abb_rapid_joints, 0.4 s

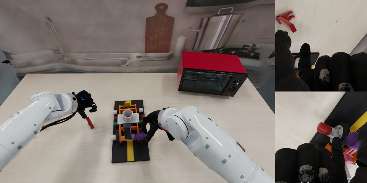R joints -71 -59 50 -104 -52 7 51, 394 -46 93, -46 47 -75, -88 -9 47, 35, tips -12 -131 195, -3 -180 191, -4 -127 90, 6 -125 86, 10 -127 69. L joints 65 -46 -56 -90 77 -29 -22, 504 236 106, -10 15 -98, 91 -39 -15, 25, tips -24 141 189, -19 169 181, -11 134 94, -1 132 79, 10 126 67. Camera 93 -15 699, 68 1 -73, 0 -100 -2
T_ROB_R: MoveAbsJ [-71.2,-59.0,50.3,-103.5,-51.6,7.5,51.1], vmax, fine, tool0;
T_ROB_R: g_MoveTo 34.8;
T_ROB_R: Set_thumb [-11.5,-130.7,195.0];
T_ROB_R: Set_index [-3.2,-180.1,191.1];
T_ROB_R: Set_middle [-3.7,-127.0,90.3];
T_ROB_R: Set_ring [6.4,-125.2,85.7];
T_ROB_R: Set_little [10.2,-126.8,69.3];
T_ROB_L: MoveAbsJ [64.9,-46.4,-55.7,-90.1,76.7,-28.8,-21.8], vmax, fine, tool0;
T_ROB_L: g_MoveTo 24.7;
T_ROB_L: Set_thumb [-23.9,140.9,189.2];
T_ROB_L: Set_index [-19.4,168.9,180.9];
T_ROB_L: Set_middle [-11.0,133.8,94.4];
T_ROB_L: Set_ring [-1.4,131.8,79.4];
T_ROB_L: Set_little [9.8,125.8,67.1];

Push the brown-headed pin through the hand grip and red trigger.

T_ROB_R: g_MoveTo 37.3;
T_ROB_R: Set_thumb [-11.2,-130.5,195.0];
T_ROB_R: Set_index [-2.8,-179.4,190.8];
T_ROB_R: Set_middle [-3.8,-127.0,90.2];
T_ROB_R: Set_little [10.3,-126.7,69.4];
T_ROB_L: MoveAbsJ [62.2,-41.7,-53.6,-81.9,83.2,-39.7,5.6], vmax, fine, tool0;
T_ROB_L: g_MoveTo 27.2;
T_ROB_L: Set_thumb [-23.5,141.3,189.1];
T_ROB_L: Set_index [-19.1,168.5,180.7];
T_ROB_L: Set_middle [-10.9,133.8,94.4];
